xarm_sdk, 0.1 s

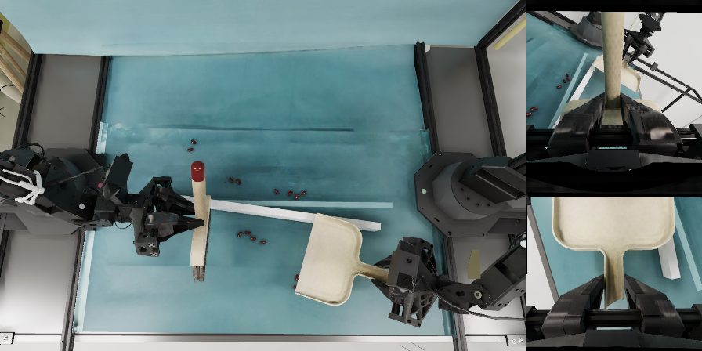R -182 -235 96, 13 50 -86, 96 -29 -3, 25. L -79 120 169, -3 -100 -8, -87 -1 49, 18. Camera -162 14 795, 25 -2 -97, 1 -100 3
right.set_servo_cartesian([-182.4, -235.1, 96.1, -178.3, -30.9, 72.2])
right.set_gripper_position(330)
left.set_servo_cartesian([-79.3, 119.5, 169.2, 99.1, -60.5, -9.6])
left.set_gripper_position(239)

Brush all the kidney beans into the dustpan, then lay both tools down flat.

right.set_servo_cartesian([-213.5, -245.8, 75.2, -179.9, -31.5, 73.1])
right.set_gripper_position(0)
left.set_servo_cartesian([-97.5, 108.4, 161.3, 95.6, -69.5, -7.3])
left.set_gripper_position(0)
